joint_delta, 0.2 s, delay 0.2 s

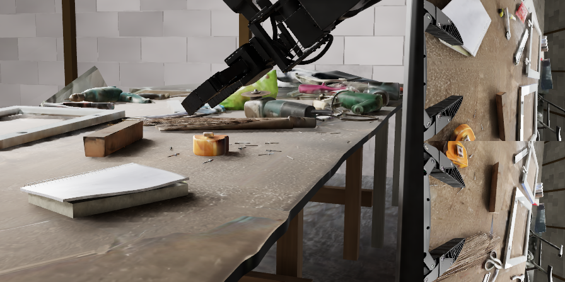R joints 47 -18 5 -116 -11 8 -4, 269 -231 138, 80 11 -58, 15 -99 1, 105. L joints 49 14 -2 -116 9 10 2, 247 232 122, 78 -9 -62, -11 -99 1, 105. Camera -23 1308 243, 21 -96 -16, -98 -21 0

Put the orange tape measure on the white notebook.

L486498457477510557560500
